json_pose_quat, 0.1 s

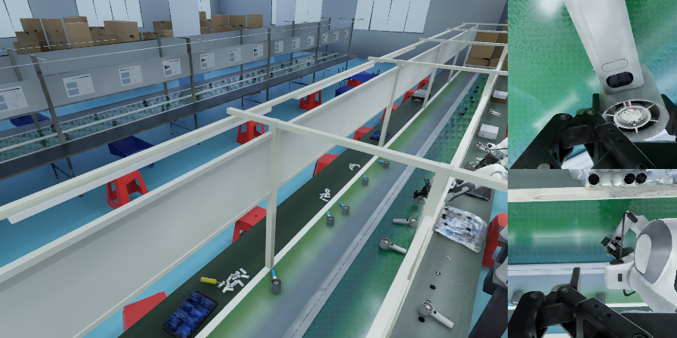R 345 -273 393, 45 1 -89, 2 100 2, 88. L 623 -243 65, 41 -27 -87, 70 70 11, 57. Camera 415 2119 1449, 54 -68 -49, -78 -62 0
{"right": {"position": [0.345, -0.273, 0.393], "rotation": [0.231, 0.014, 0.973, 0.009], "gripper": 0.088}, "left": {"position": [0.623, -0.243, 0.065], "rotation": [0.248, 0.383, 0.889, -0.043], "gripper": 0.057}}

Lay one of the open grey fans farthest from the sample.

{"left": {"position": [0.625, -0.245, 0.064], "rotation": [0.249, 0.384, 0.888, -0.043], "gripper": 0.017}}
